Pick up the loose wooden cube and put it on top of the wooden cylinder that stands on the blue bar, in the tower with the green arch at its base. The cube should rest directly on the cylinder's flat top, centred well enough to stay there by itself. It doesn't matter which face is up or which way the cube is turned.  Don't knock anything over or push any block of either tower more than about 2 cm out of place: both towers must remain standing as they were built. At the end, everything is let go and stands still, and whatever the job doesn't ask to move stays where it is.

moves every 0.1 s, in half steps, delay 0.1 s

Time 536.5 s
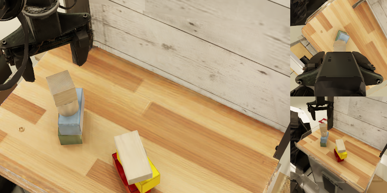C558 R475615333497600500409497459051

hold
hold
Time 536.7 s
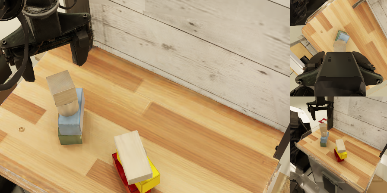C558 R475615333497600500409497459051

hold
hold
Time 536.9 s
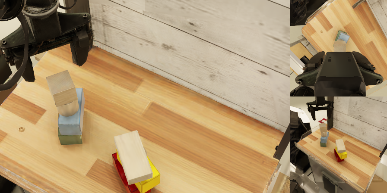C558 R475615333497600500409497459051

done
